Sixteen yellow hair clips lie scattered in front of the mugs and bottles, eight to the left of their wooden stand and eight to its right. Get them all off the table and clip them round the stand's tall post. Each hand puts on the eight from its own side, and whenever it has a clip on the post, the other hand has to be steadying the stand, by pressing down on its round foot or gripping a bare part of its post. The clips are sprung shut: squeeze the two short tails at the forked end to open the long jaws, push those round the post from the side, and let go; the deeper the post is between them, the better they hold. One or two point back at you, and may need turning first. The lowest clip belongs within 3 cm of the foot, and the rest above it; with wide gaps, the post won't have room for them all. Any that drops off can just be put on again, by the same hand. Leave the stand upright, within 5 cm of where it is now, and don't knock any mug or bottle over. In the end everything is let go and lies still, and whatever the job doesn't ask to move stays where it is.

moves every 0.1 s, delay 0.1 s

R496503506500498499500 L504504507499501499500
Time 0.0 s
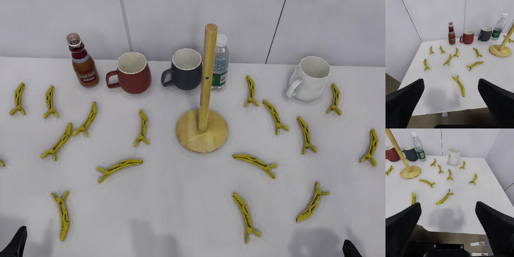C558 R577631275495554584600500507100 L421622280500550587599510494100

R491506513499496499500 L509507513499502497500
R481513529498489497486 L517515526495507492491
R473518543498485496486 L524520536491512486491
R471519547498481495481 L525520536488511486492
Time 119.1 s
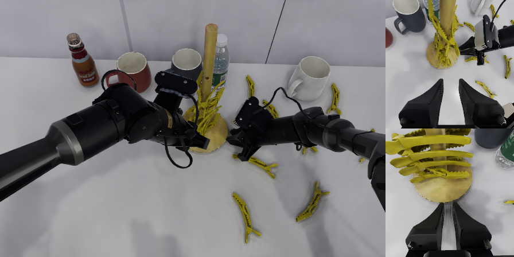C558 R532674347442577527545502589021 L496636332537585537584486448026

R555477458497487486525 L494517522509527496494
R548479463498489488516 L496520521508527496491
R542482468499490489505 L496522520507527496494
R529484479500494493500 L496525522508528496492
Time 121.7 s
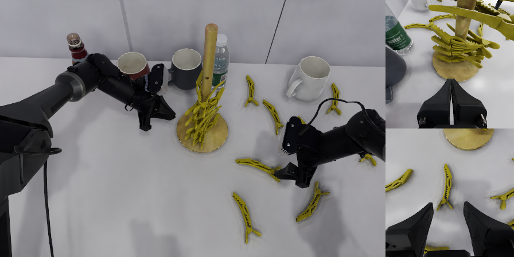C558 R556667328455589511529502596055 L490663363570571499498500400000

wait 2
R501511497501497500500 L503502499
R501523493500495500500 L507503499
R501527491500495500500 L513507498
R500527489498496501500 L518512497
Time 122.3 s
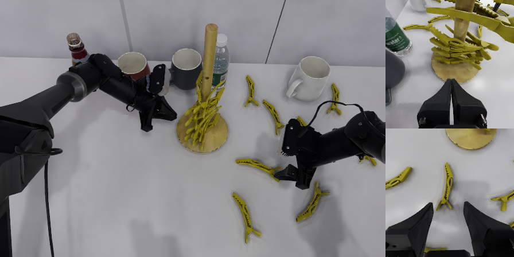C558 R556668328455589512526500597055 L491663362570571498497500400000

R500518492 L516515498
R500512494 L512519499
R501508495 L506518499
R501507495 L502516500
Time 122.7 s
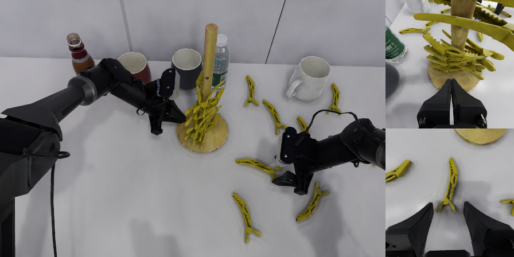C558 R556673326455589510522499598055 L497665361571571499497502400000

R501507495497501500500 L498518499
R501507495497502500500 L496521497
R501506496 L495522496
R501504497 L494521497
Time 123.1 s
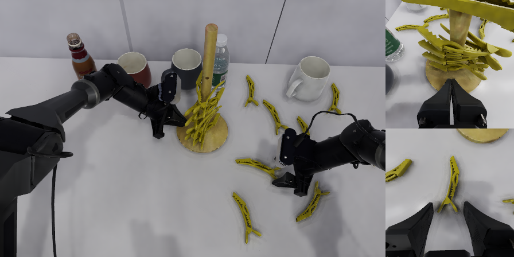C558 R556674326455589509522501598055 L497668360571571499497501400000

R501502499499501501460 L494517499
R501500500500500501460 L494514500
R500491500500500500460 L494514499
R499483499500500500477 L493514499498498502500
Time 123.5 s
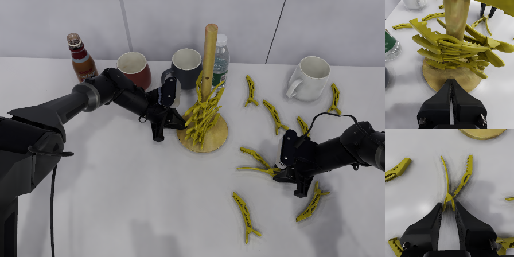C558 R556675325455589509523502597023 L497670360572570499497502400000

R493462499500508500477 L493514499498498502500
R488442501501515500477 L493514499498498502500
R481431503502522500490 L493514499498499502500
R476430501501525501490 L493514500498499502500
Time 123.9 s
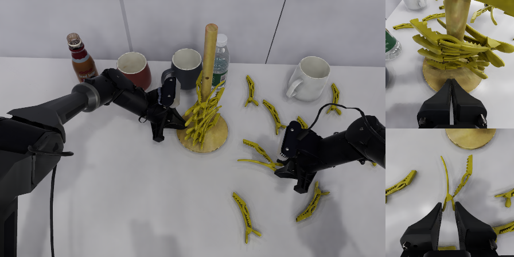C558 R555664325456589514535503594023 L497670360572569499497502400000

R475435500501527501490 L494513499499499502500
R475438500501527501490 L495512499
R473444500501526500490 L496511498
R470448501501525500490 L496511498
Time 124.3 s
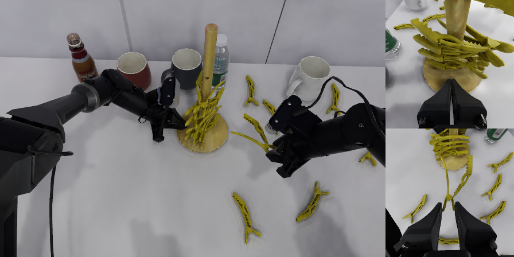C558 R546645324461589525560504580023 L497670360573569499497502400000

R465455501501525501490 L496511498498500503500
R461460501502524501490 L496511498498500503500
R460470501502521501490 L496511498499500503500
R461480502502518500490 L496510498
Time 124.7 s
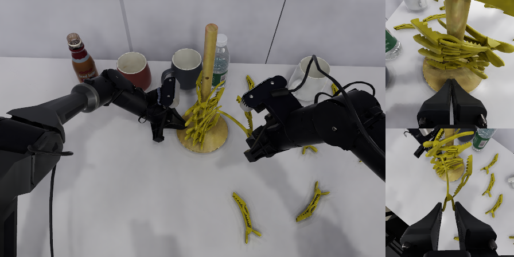C558 R533632323469589534579504561023 L497670360573569499498502400000

R470490503502513500490 L496510498
R478493503502509500490 L496510498
R488494503502505500490 L496510498
R494493503502502500490 L496510498
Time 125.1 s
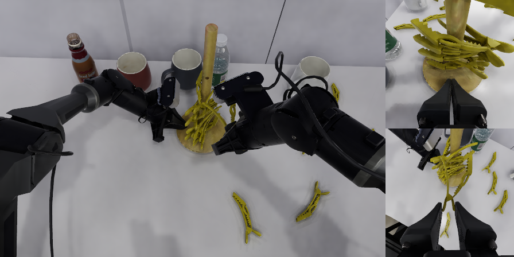C558 R523630323475589537587504549023 L497670360573569499498502400000

R497492503 L496510498
R498492503 L496510498
R498492503503499500490 L496510498
R498493502503499500490 L496510499
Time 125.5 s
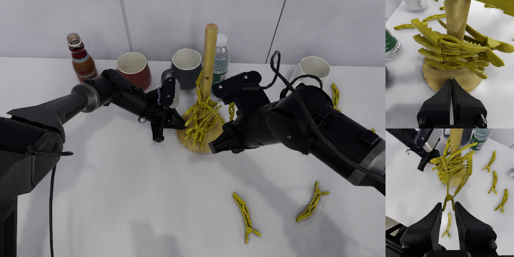C558 R522630323475589537588504547023 L497670360573569499498502400000

R498494502 L496510498
R499496501 L496510498
R499497501 L496510498
L496510498
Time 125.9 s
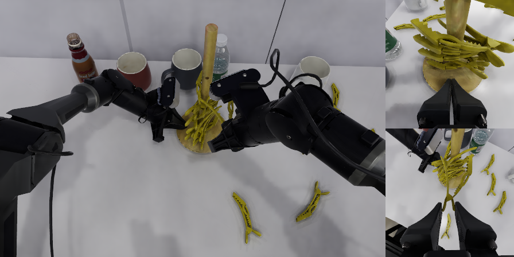C558 R522629324476589539588503548023 L497670360573569499498502400000

L496510498
L496510498
L496510498
R499500507 L496510498
R497501513 L496510498
R493503523 L496510498
R490505529 L496510498
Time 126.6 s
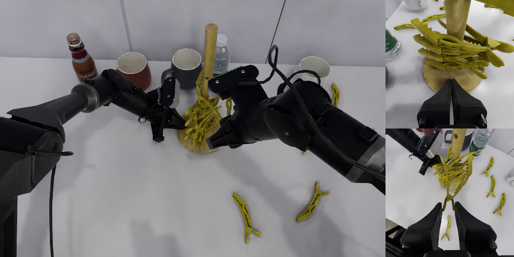C558 R521628326475588540587503549023 L497670360573569499498502400000

R487506531 L496510499
R485505529 L496510498
R487505524 L496510498
R490505520 L496510498
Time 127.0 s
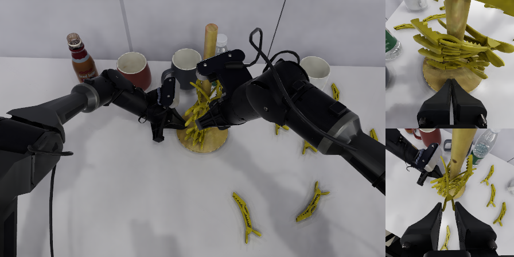C558 R516629336475588540587502549023 L497670360573569499498502400000

R494505514 L496510498
R497504509 L496510498
R499503504 L496510498
R500503502 L496510498
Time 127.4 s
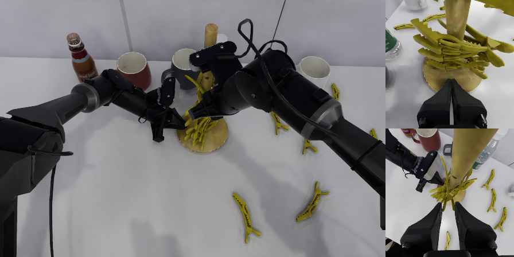C558 R514630341476588540587502548023 L497670360573569499498502400000

R500503501 L496510498
R500503501 L496510498
R500503501 L496510498
R500502501 L496510498
R500501500500500500519 L496510498
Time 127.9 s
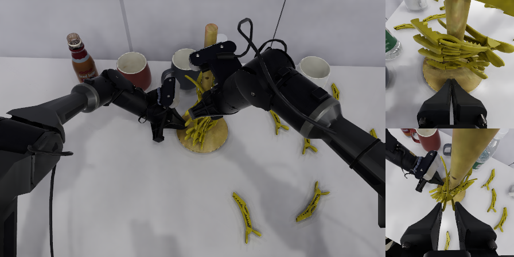C558 R514630341476589540587502548023 L497670360573569499498502400000

R500501500500500500519 L496510498
R504500492500500500516 L496510498
R509499483 L496510498
R521500469500502500500 L496510498
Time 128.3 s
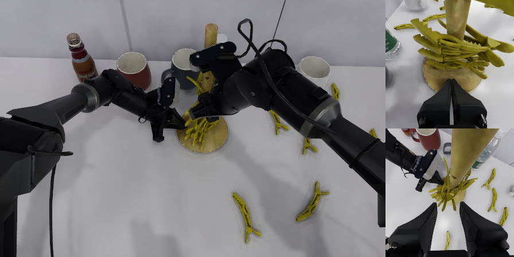C558 R515631340476589539587503549040 L497670360573569499498502400000

R531499459501504501500 L496510498
R546511470501506501506 L496510498
R557524484502508500506 L496510498
R566536501502510499507 L496510498
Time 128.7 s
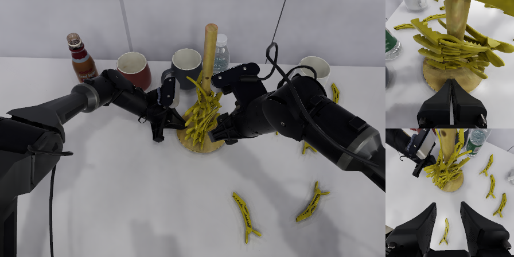C558 R525633329477589539589504545044 L497670360573569499498502400000

R569541510501510499500 L496510498
R568542515501510500506 L496510498
R567543516502510501500 L496510498
R566543517502509501500 L496510498
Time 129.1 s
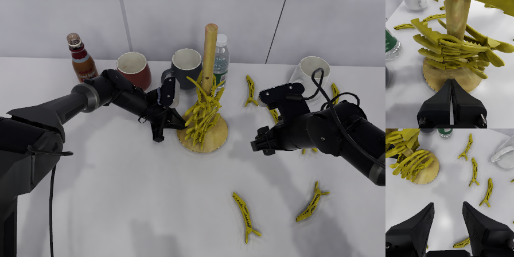C558 R548647332483590541594503533052 L497670360573569499498502400000

R566544517502509500500 L496510498
R559542515501507500500 L496510498
R552538512500506499500 L497510498
R537528508500504499500 L497510498
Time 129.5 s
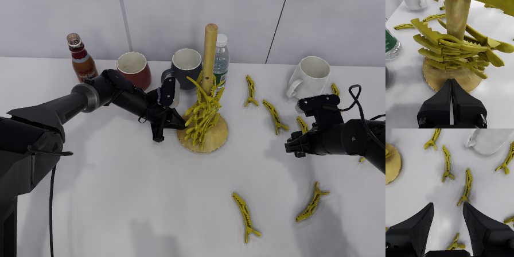C558 R569660337486589544597503524053 L497670360573569499498502400000

R526520504500503499500 L496510498
R513512500 L496510498
R506507498 L496510498
R502505496 L496510498
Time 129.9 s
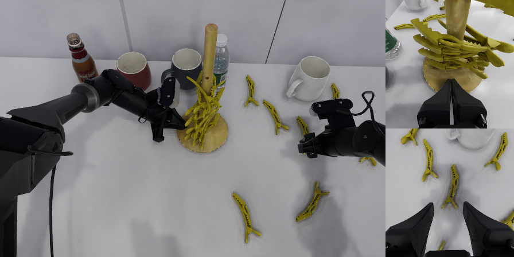C558 R577666339488588546598502521053 L497670360573569499498502400000

R502504496 L496510498
R501504496 L496510498
R501504496 L496510498
R501504496 L496510498
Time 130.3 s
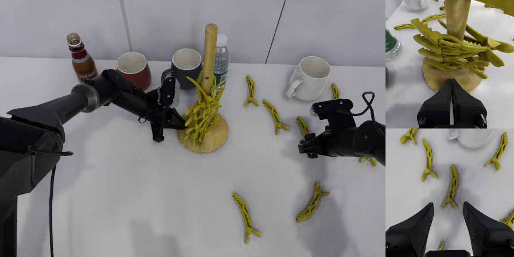C558 R577666339488588545598502521053 L497670360573569499498502400000

R501503497 L496510498
L496510498
L496510498
L496510498
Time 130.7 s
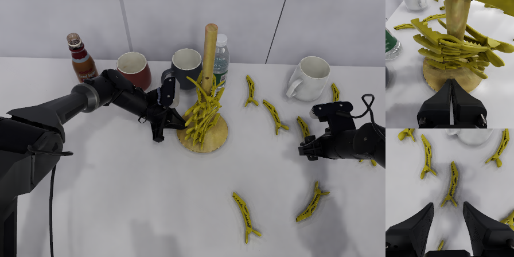C558 R577667338489589545598502521053 L497670360573569499498502400000

L496510498
L496510498
R500511501 L497510498
R500523503500501500500 L497510498
R500525503 L496510498
R500521502 L496510498
R499510502 L496510498
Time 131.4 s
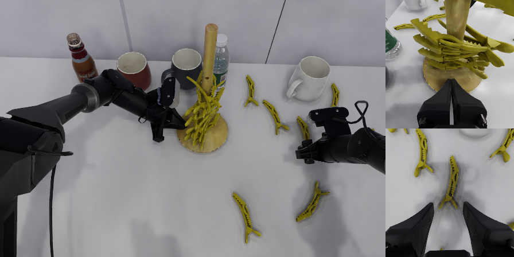C558 R578673338489589544598503519053 L497670360573569499498502400000

R499504501 L496510498
L496510498
L496510498
L496510498
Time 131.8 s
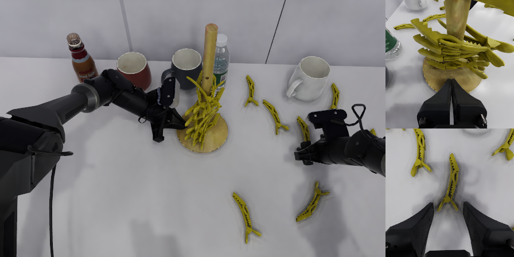C558 R578675339489589545598502519053 L497670360573569499498502400000

L496510498
L496510498
L496510498
R499500500500500500460 L496510498
R499500500500500500460 L496510498
R499490500500500501460 L496510498
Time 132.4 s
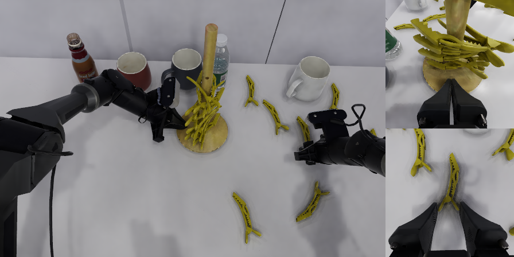C558 R578675339489589545598502519040 L497670360573569499498502400000

R499481500500499501477 L496510498
R492458498500497501477 L496510498
R487436498501495500477 L496510498
R475424495502493499490 L496510498
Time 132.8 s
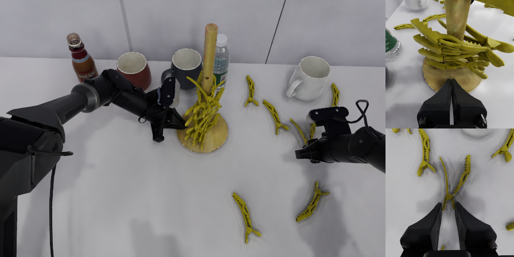C558 R576669338487589544598504521023 L497670360573569499498502400000

R465423490501491499490 L496510498
R457426485500490499490 L496510498
R454428483500490499490 L496510498
R447436480500491499490 L496510498
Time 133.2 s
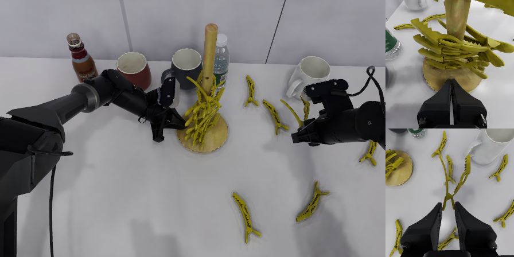C558 R564646336483589543595504531023 L497670360573569499498502400000

R442442479501491500490 L496510498
R435455477501492500490 L497510498
R432463476501492500490 L497510498
R437475478501494500490 L496510498
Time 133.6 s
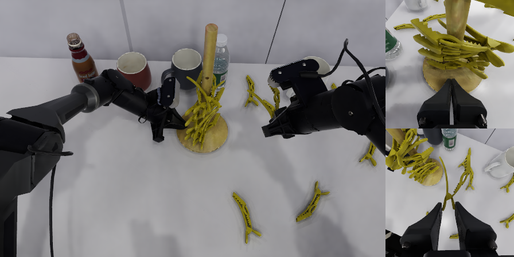C558 R546631331478589540591504541023 L497670360573569499498502400000

R444485482500496500490 L496510498
R461493489500498499490 L496510499
R473496493 L496510498
R488495497 L496510498
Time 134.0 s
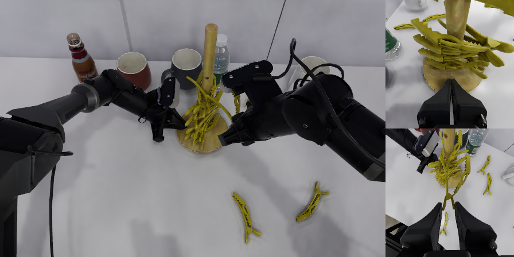C558 R525626324475589538587504549023 L497670360573569499498502400000

R496495500 L496510498
R500494502 L496510498
R501494502 L496510498
R501494502 L496510498
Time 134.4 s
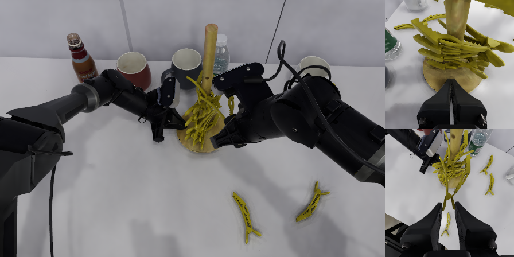C558 R523626324475589538587504548023 L497670360573569499498502400000

R501495502 L496510498
R501495502 L496510498
R501497501 L496510498
L496510498
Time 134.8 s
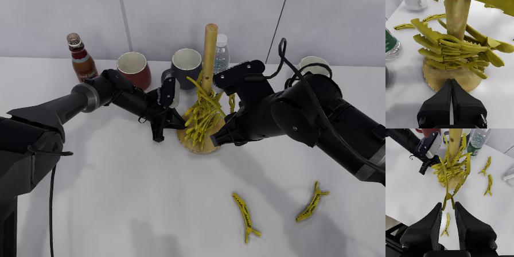C558 R523624324476589539588503548023 L497670360573569499498502400000

L496510498
L497510498
L497510498
L496510498
R498500506 L496510498
R496501513 L496510498
R492502522 L496510498
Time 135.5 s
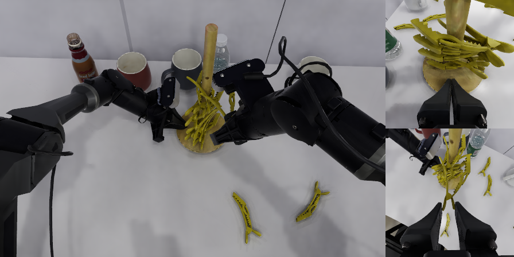C558 R523624325476589539588503548023 L497670360573569499498502400000

R488503527 L496510498
R486503529 L496510498
R486503527 L496510498
R488503522 L496510498
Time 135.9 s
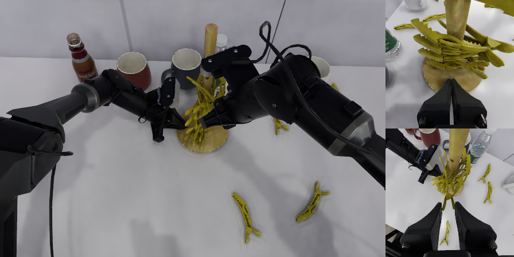C558 R518625334476589540588502548023 L497670360573569499498502400000

R490503519 L496510498
R494502513500499501490 L496510498
R496502509 L496510498
R498501505 L496510498
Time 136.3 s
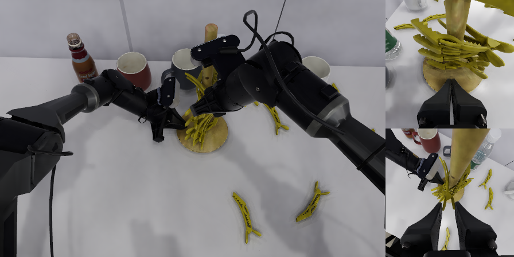C558 R515626339476589540588502548023 L497670360573569499498502400000

R499500504 L496510498
R499499502 L496510498
L496510498
L497510498
L496510498
R500500501500500501519 L496510498
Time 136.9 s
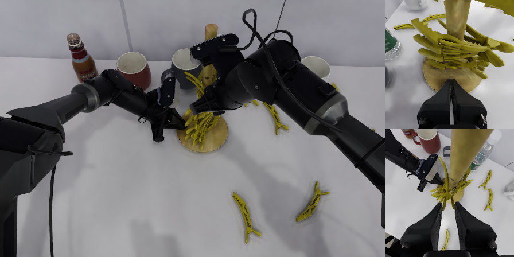C558 R515626340476589540587502549023 L497670360573569499498502400000

R500500501500500501519 L496510498
R504499494500500500516 L496510498
R508499487 L496510498
R518500468 L496510498
